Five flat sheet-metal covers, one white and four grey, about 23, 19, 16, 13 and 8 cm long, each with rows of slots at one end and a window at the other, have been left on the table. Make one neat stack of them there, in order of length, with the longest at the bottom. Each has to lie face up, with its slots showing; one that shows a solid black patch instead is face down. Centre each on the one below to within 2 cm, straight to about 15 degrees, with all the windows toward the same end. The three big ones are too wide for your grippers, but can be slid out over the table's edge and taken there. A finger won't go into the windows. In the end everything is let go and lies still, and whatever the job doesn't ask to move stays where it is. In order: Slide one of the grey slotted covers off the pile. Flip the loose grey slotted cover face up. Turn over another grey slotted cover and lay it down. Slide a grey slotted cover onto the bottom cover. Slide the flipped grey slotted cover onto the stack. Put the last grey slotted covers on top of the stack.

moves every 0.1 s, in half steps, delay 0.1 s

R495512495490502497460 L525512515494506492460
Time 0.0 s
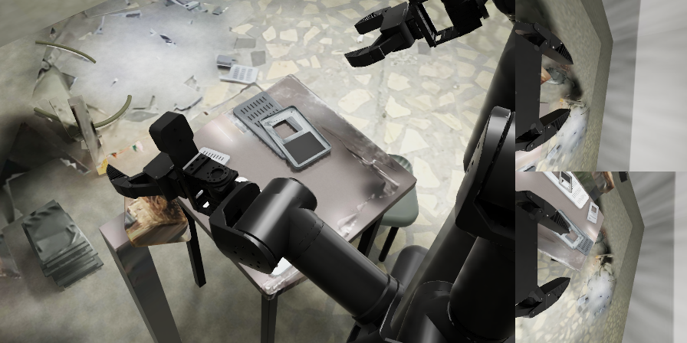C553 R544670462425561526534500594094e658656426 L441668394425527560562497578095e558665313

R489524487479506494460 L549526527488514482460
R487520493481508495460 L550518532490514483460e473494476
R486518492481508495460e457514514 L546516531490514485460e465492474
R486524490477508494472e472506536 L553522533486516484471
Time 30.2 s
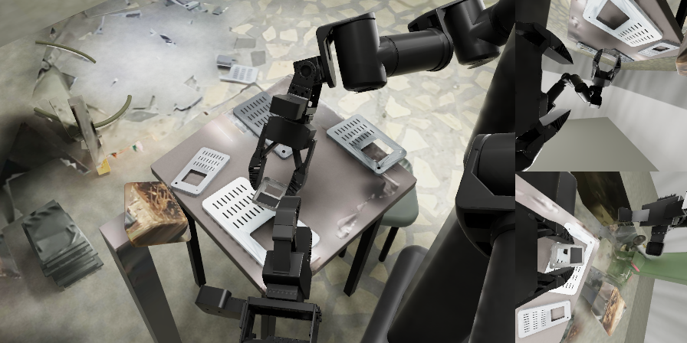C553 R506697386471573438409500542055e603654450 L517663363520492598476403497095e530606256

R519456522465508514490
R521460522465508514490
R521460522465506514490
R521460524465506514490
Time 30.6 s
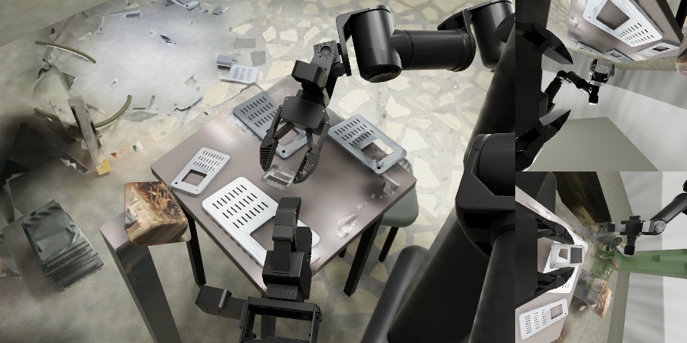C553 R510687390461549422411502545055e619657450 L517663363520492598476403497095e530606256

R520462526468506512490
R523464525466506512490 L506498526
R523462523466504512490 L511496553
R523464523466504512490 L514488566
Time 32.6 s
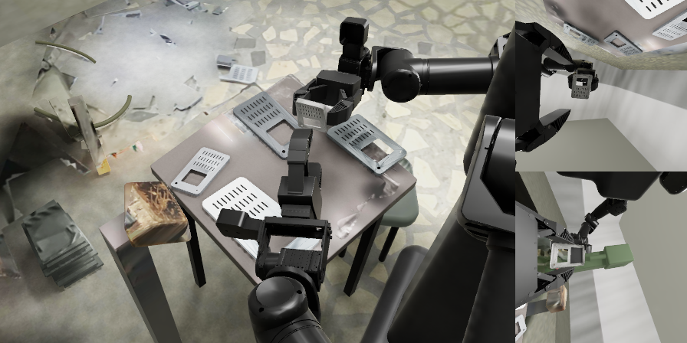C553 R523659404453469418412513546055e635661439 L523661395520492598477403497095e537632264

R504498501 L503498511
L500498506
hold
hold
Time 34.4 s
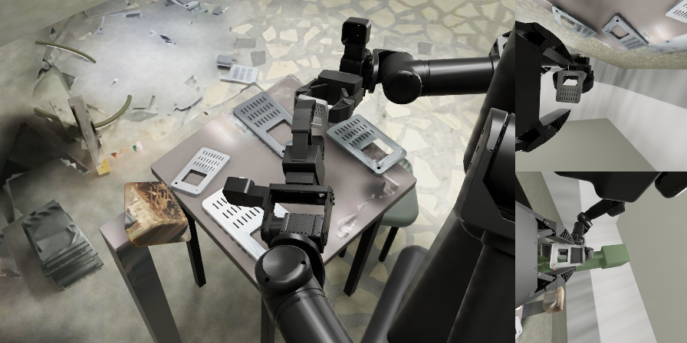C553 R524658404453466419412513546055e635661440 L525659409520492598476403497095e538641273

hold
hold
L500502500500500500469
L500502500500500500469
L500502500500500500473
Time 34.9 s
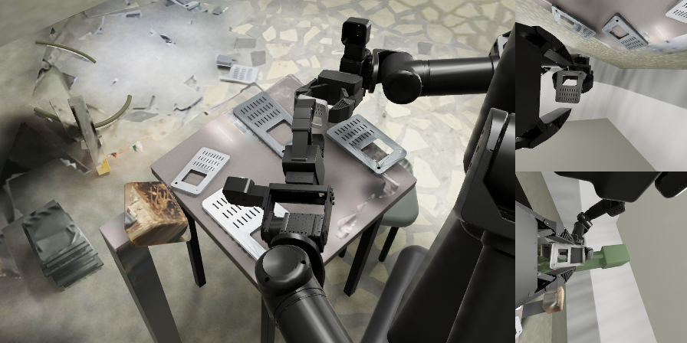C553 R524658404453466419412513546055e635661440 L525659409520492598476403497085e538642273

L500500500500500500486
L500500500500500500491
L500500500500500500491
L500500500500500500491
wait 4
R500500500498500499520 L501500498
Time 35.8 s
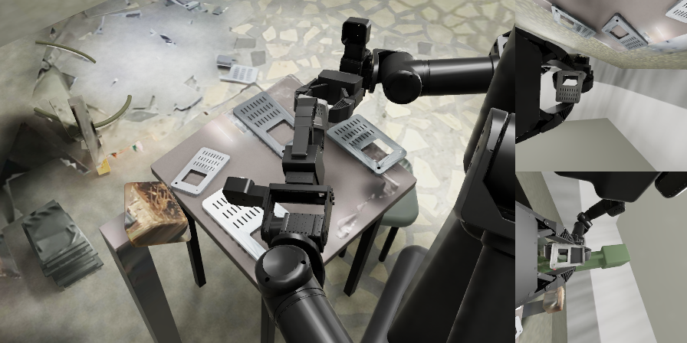C553 R524658404453466419412513546055e635661440 L525659409520492598476403497073e538642273

R502500501498500499520 L499502498
R514512524498500499517 L487508478495498505490
R527524548501500498507 L475516460489498510490
R521526545 L478510467492498508490
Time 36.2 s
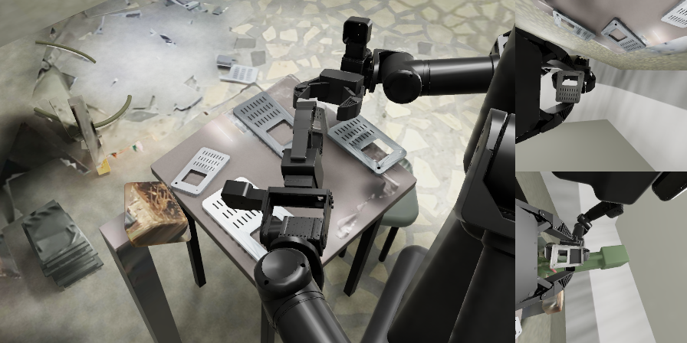C553 R526659407453465419412513545073e636660440 L524661406519495598478402499073e537640272

R505524535500508484500 L475516493484496512490
R498528531497514470500 L465526507475494518490
R497530534499516465500 L456524511471492523490
R496528530499514465500 L455524513473494524490
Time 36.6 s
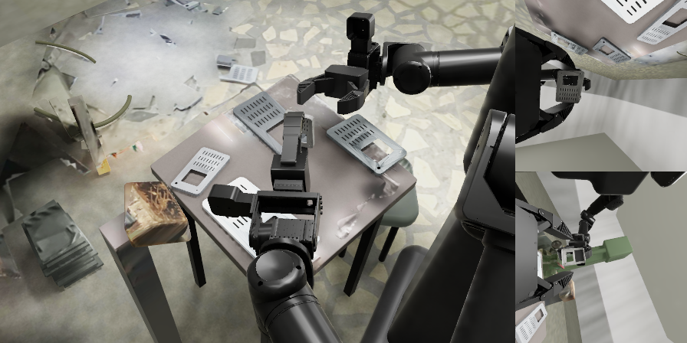C553 R526665415443473422418525551074e641658444 L517666404516512598488402514073e535636269

R497528528501514465500 L457526514473496524490
R497528528501516465500 L455526513471496523490
R497528528498516467500 L459526514472498521490
R497528528498514467500 L459526514472498521490
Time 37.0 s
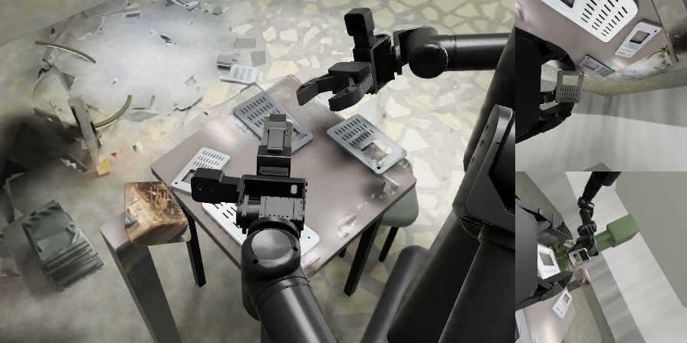C553 R525670420431487429431543559074e649654448 L509673406509533594502405533073e532635271

R496528530499514465500 L457530515470498521490
R494526530501516465500 L457530515470500521490
R497526528500516467500 L457530515470502521490
R497526528500514467500 L455532515470502521490
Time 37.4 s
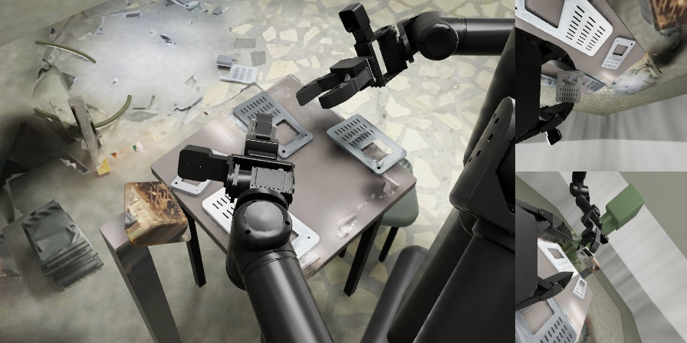C553 R523677427422507438454560565074e653651452 L500681409501557582517419556073e526638279

R496528530501514465500 L457532515470502519490
R492524531500514467500 L457534515468504519490
R491522533500516467500 L457534515468504519490
R491524533500516467500 L455534515468504519490
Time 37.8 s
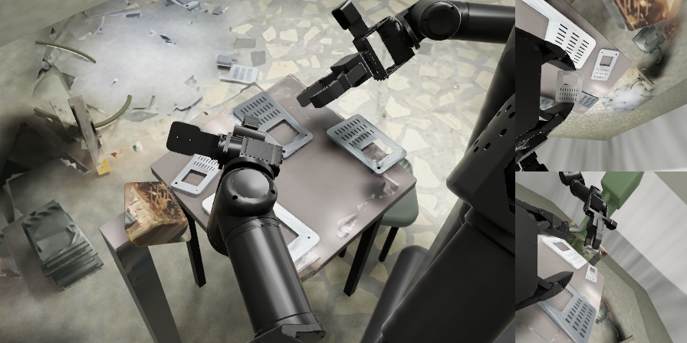C553 R522683432420528447478569569074e652649455 L491689411493574566528438573073e520640290

R492522531500514467500 L457536514467506516490
R490524530498516467500 L455536515465506514490
R489524534498516467500 L455536515465506514490
R491526533498516467500 L455538515465506514490
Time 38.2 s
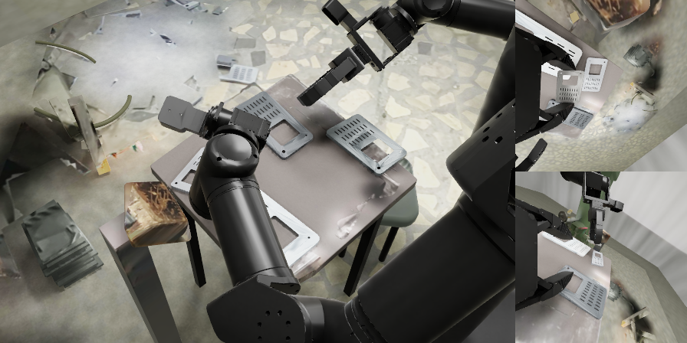C553 R521689438424548455504572570074e646651456 L482697413486588546537461584073e514640305

R491524535500516467500 L455540513465508514490
R490526530500516467500 L455540513464508511490
R489526532498516467500 L454542511464508509490
R490528529498514468500 L454540511464508509490
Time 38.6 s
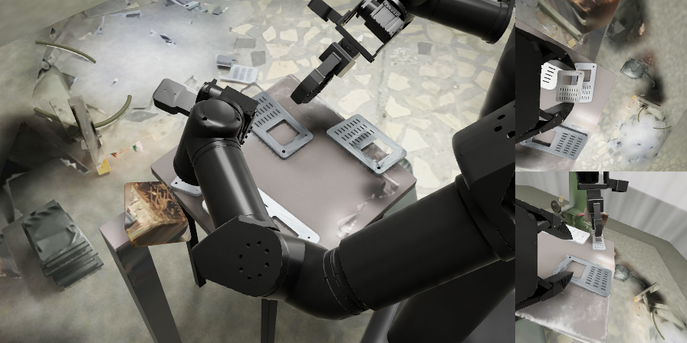C553 R520695445434566464530567568074e637653456 L474706415480595524545487589073e509637322

R493516517499508481500 L468524504478504507490
R494516515499510479500 L487506503493500502490
R496526524499514471500 L495502497
R493518517499510481500
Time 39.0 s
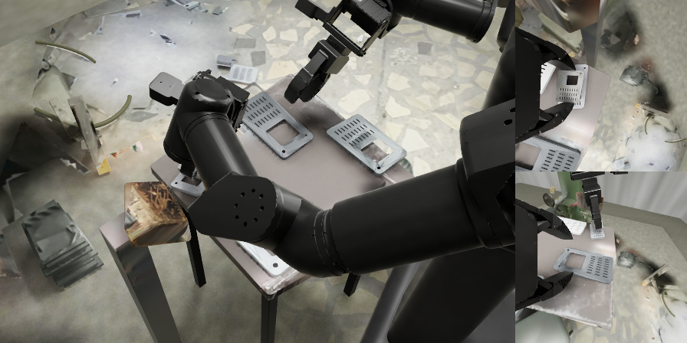C553 R519699449444577469547560564074e629653458 L469710416477597512547500588073e508633334

R494516515498508483500e468502498
R496518515497510479500
R492516514497510479500
R496510509499506487500
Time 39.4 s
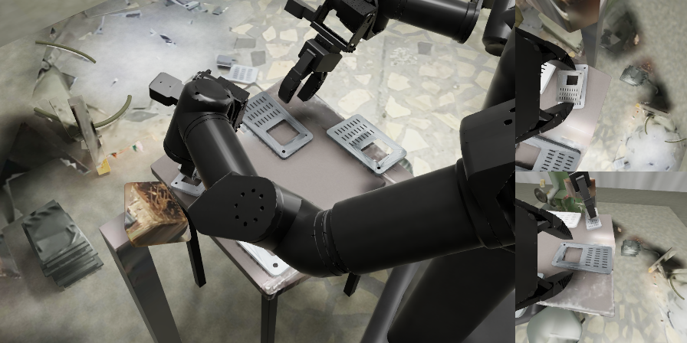C553 R518703453454584472560553560074e622653458 L469710416478597512547500588073e508633334

R496508507500504492500
R498510508499504489500
R498510508499506487500
R498510508499506487500
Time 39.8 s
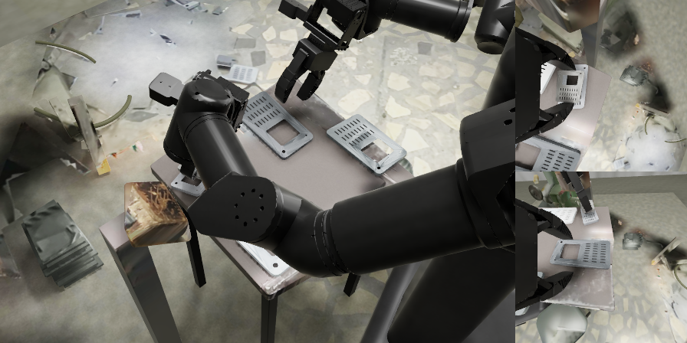C553 R518704455460588473566548558074e618652459 L469710416478597512547500588073e508633334

R496510507499504489500
R496510509499504489500
R499506504500504494500
Re501494511
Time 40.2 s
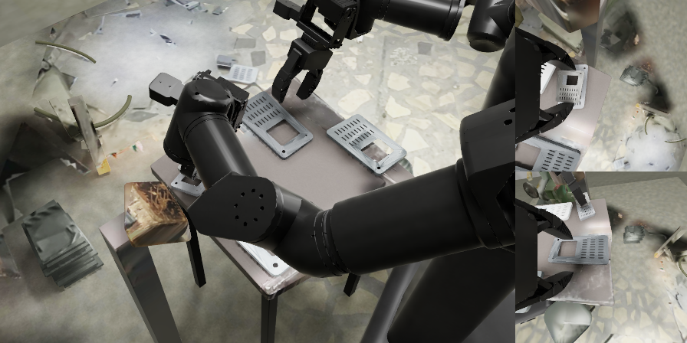C553 R517706457466590474571543556074e615651460 L469710416478597512547500588073e508633334

Re505494512
hold
hold
hold
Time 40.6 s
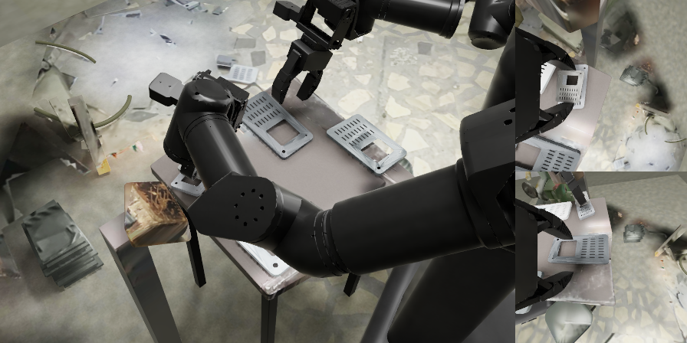C553 R517706456466591474572542555074e615650461 L469710416478597512547500588073e508633334

hold
L500510500
L501516502
L503518503
L505516503
L502514501
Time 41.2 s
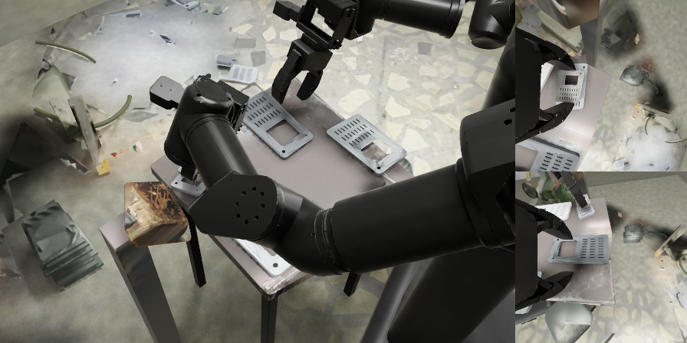C553 R517706456466591474572542555074e615650461 L469713416478597512547500588073e508633335

L502514501
L501516502
L503514503
L504506501
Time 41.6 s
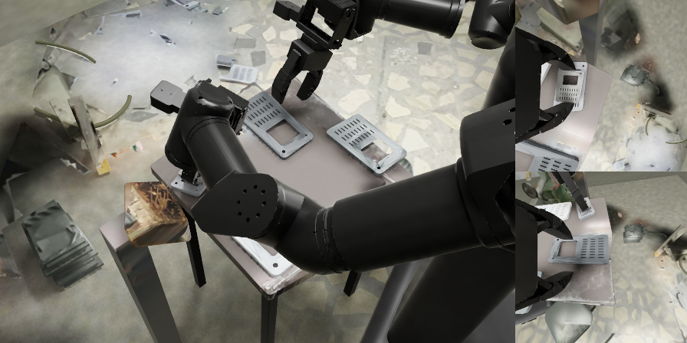C553 R517706456466591474572542555074e615650461 L469716416478597512547500588073e509634335

hold
hold
hold
L500498500499500502518
L499496502500500500518
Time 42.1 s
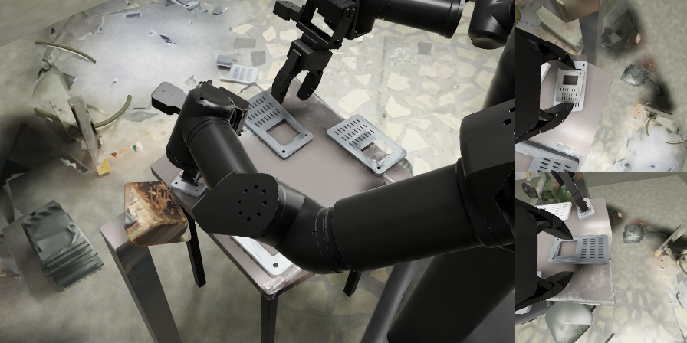C553 R517706456466591474572542555074e615650461 L469716417477597512547500588074e509634335

L500472500500500500515
L500446500500500500507
L497458505
L497482505
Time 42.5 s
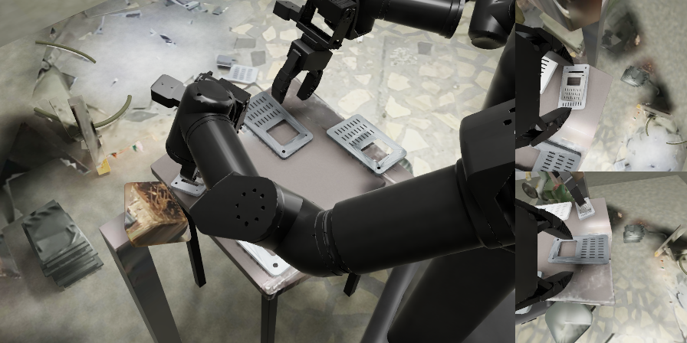C553 R517706456466591474572542555074e615650461 L469710416477597511547500588090e508633334

hold
hold
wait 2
R499500502500500500460 L524498521509512496460
R499500502500500500460 L547496541517524492460
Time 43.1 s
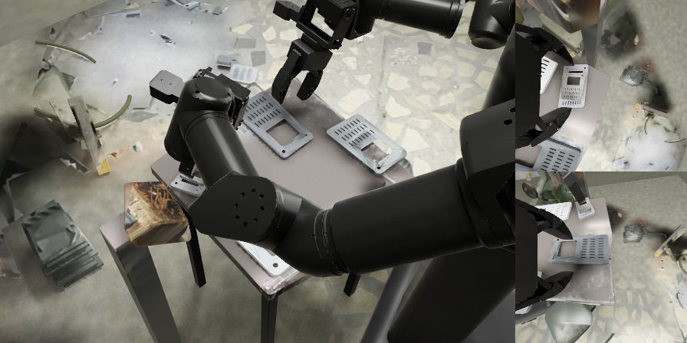C553 R517706456466591474572542555074e615650461 L469709417477597512547500588090e508633334

R500502500500500500463 L536496528512518493460
R502502501498500499481 L536496528512518493461
R502502501499500498492e503492511 L548496539519524492476
Re505490514 L537496531514518495486
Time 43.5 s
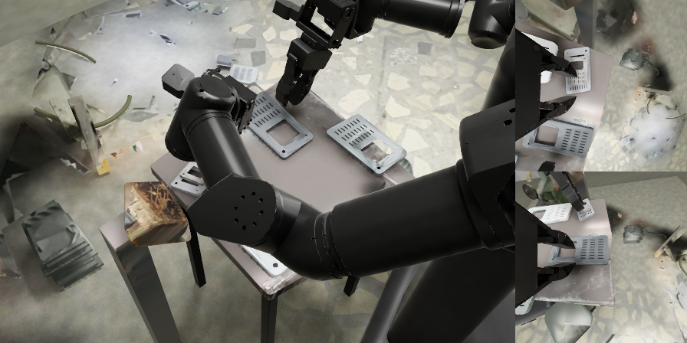C553 R517706456466590474572543555031e615650461 L479708425487595527560486579040e508633333

R502504501 L538498527511518497495
R501504498 L550498538518526494500
L540500529514520495500
L531500523511516497500
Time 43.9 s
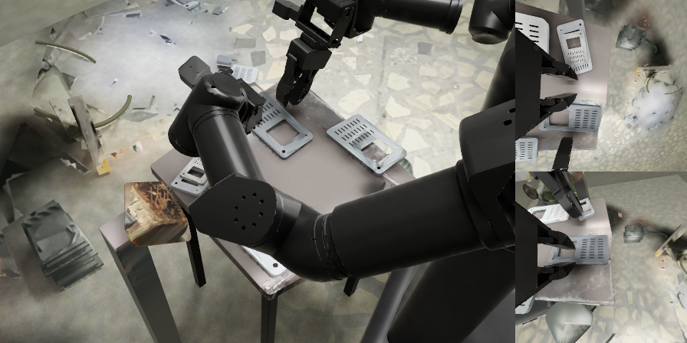C553 R517706457466590474572543555029e615649463 L487707432495592540570475566031e508633332

L538496529515518498500
L540496529515518498500
Re506494510 L523500516509510498500
Re507492512 L517502513506508500500
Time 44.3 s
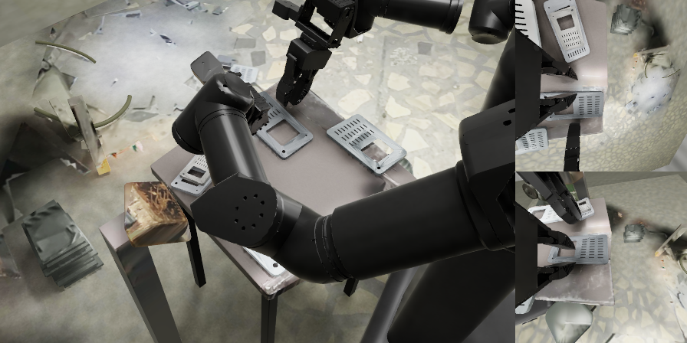C553 R517706457467590474572543555029e615649463 L494706437502587548577468555031e508634332

L519500515508508500500
L521500514507508498500
L518502511504508499500
L512502509504506499500
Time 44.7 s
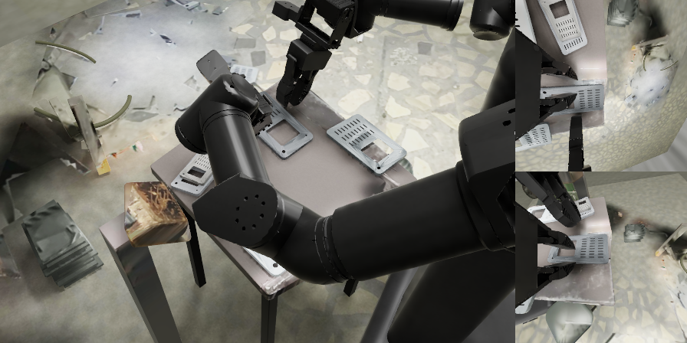C553 R517707457467591474572542555029e616648464 L497706440505585553579464549031e508634332

L512500509504506499500
L512500509504504499500
L512500509504504501500
L512500509506506500500
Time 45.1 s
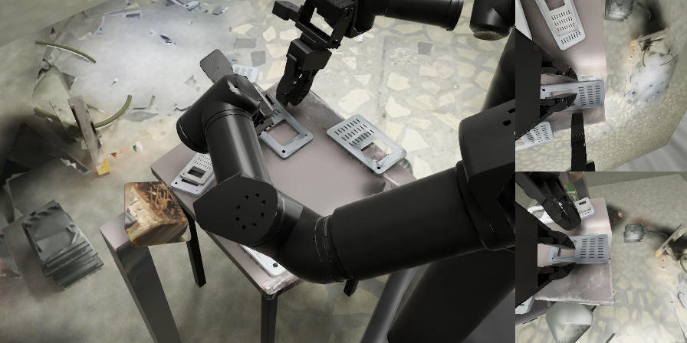C553 R517706457467591474572542555029e616648464 L499706442508583555581463546031e508634332

L511500505
hold
Re504494507
Re504494507
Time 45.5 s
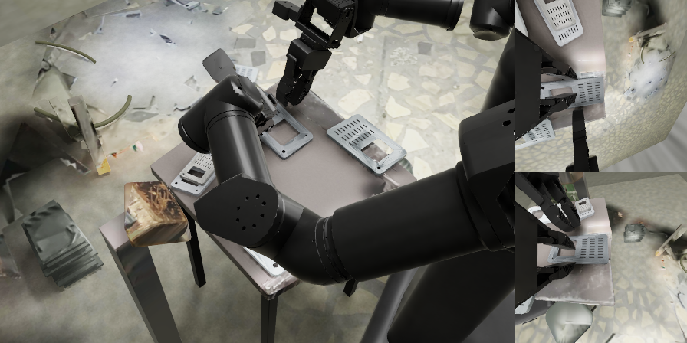C553 R517706457467591474572542555029e616648464 L501705443509582557582461543031e508634332

hold
hold
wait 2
R502524499 L499524502
R505548497 L501546502
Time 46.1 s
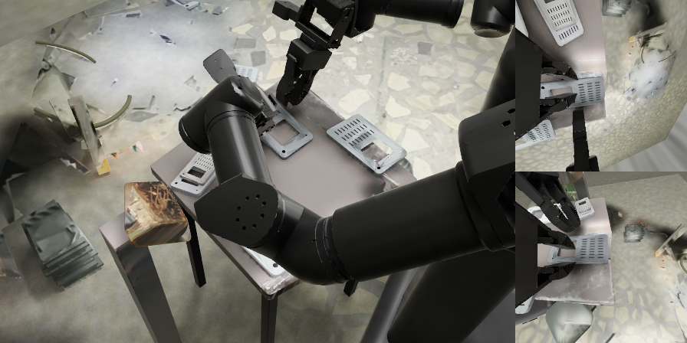C553 R517707457466590474572543555029e616647465 L500706443509582557582461543031e509635332

R507548496 L504546499
R506534493 L502530499
R498516493 L505512505
R491506487 L512504509
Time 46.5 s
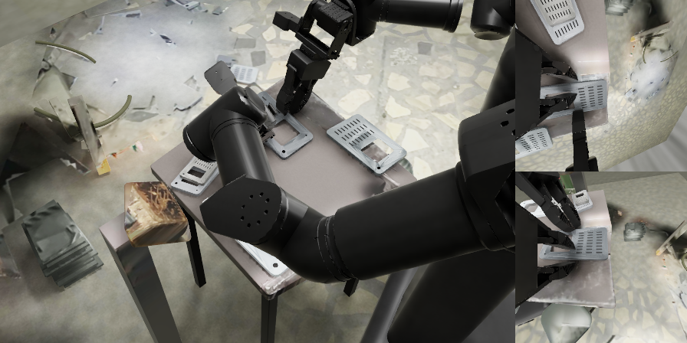C553 R517714457466591474572542555029e616648464 L501713443509582557582461543031e510636333

R487500486 L515500512
R488502489 L513498512
R494494492 L512490509
R496486491 L513484507
